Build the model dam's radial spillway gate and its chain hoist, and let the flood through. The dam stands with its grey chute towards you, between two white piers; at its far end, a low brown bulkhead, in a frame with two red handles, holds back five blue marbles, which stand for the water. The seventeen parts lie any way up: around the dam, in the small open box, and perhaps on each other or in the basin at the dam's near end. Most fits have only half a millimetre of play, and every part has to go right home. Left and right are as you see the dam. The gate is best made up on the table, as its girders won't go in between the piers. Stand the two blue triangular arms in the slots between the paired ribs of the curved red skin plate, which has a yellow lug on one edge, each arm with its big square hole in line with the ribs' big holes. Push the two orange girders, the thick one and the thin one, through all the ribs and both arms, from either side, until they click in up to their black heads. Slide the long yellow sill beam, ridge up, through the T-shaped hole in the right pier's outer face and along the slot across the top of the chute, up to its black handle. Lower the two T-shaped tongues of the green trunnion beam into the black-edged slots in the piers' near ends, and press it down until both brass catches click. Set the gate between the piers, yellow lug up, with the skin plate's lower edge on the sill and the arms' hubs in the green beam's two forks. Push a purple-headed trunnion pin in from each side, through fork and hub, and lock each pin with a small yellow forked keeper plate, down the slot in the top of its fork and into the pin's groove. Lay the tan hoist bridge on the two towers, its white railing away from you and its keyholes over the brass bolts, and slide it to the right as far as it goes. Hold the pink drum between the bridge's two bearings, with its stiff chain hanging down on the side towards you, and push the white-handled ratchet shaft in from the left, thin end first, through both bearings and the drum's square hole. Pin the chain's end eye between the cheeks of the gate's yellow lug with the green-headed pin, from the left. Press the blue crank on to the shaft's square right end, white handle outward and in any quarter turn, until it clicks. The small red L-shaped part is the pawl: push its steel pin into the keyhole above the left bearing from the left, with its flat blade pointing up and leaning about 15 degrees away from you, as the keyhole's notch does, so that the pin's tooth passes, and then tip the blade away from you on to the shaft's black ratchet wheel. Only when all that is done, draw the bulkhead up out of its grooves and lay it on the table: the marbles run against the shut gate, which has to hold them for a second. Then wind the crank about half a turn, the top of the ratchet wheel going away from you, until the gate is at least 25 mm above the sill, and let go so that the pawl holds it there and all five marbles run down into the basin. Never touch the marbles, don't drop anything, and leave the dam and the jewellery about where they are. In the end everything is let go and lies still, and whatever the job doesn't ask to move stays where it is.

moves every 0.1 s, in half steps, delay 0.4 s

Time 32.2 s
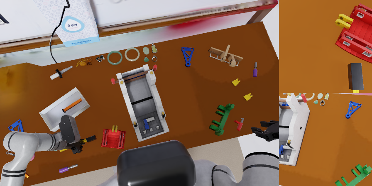C576 R599673266467591525583516553036e626632207 L447733255532595503540490409010e415662201

R387538540519408508500e490532629 L606446519470454469490
R389538541522410511500 L606444519466456470490
R382538542523412517500 L606444519461458471490
R379538539522412521500 L605444517459460471490
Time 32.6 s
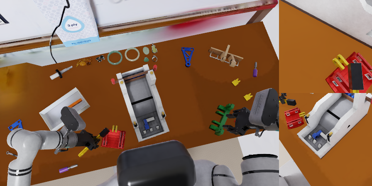C576 R577682271458590507534509594036e630637227 L465723258549587504565467432010e420666205

R384536536523418526500 L601446516459464474490
R388534533523424528500 L597448515456468476490
R402530527519434525500 L587454515459474481490
R411526523517442524500 L577458513463478484490e510494537
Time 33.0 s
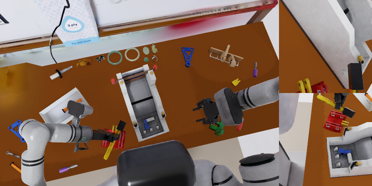C576 R554691278451586489467494594036e623645251 L487712261565576500573438472010e428671213

R426522519516454522500 L563464512468482487490e497490530
R437520515512462519500 L549472511474486490490
R454514512509470514500 L539478511479490491490
R463510508506480511500 L533480507483492492490
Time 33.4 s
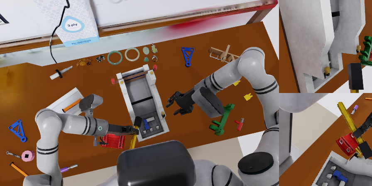C576 R534698285446580474427470561036e608652268 L506703263576564494564424512010e436673222

R479506503503490505500 L517488506493496496490e487490512
R492502500 L507494506e480490506
L497500505
L499498504
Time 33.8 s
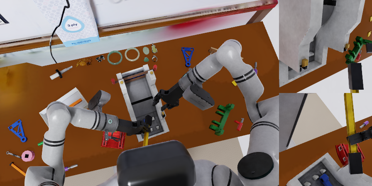C576 R523702288444575466418456537036e598654274 L515698264581558489557425533010e437672227

L501496504
L501498504
L501498504
hold
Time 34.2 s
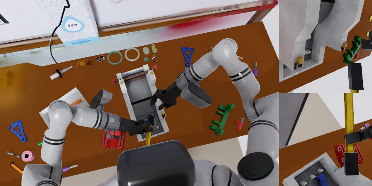C576 R521702288444575465418455535036e596654276 L516697264582557489557425535010e436671228

hold
R497496485
R494490472
R489486457
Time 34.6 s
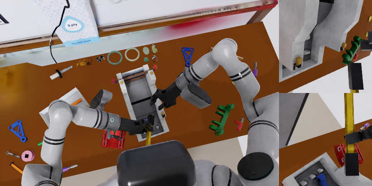C576 R521702288444575465418455535036e596654275 L517697265582556489556425535010e436671228

R487486448499500504500
R484498453
R481508465
R482514478
R485516486
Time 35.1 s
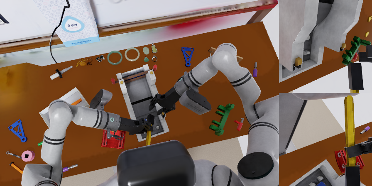C576 R520700282444575465418455535036e597656273 L517697265582556489556425535010e436671228

R491510494500500500464
R496502499502500500464
R500500500502500500477
R500500500500500500479
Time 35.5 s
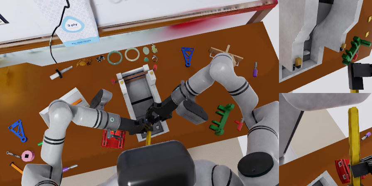C576 R517702276443574465418454535036e598659270 L517697265582556489556425535010e436671228

R500500500500500500479
R500500500500500500479
R500500500
hold
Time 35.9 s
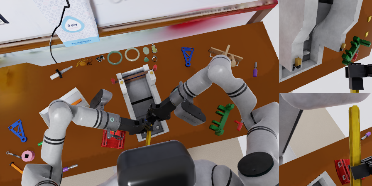C576 R515703275443574466419454535022e597660269 L517697265582556489556425535010e436671228

R500500500
R500500500
L500500500500500500514
L500500500500500500511
R500500500 L500500500500500500508
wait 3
L485490501
